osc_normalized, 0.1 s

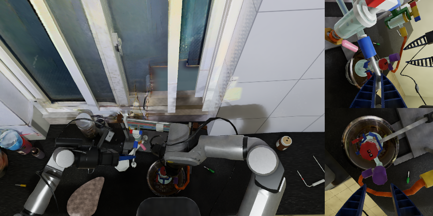R 311 -70 232, -1 -1 -100, 85 -53 0, 40. L 362 117 238, 11 -89 -45, -40 -46 79, 7. Camera 45 -24 1316, 45 1 -89, -1 -100 -2

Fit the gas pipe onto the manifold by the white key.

[0.000, 0.000, 0.000, 0.000, 0.000, 0.000, 0.20, 0.006, 0.001, 0.001, 0.000, 0.000, 0.000, 0.57]
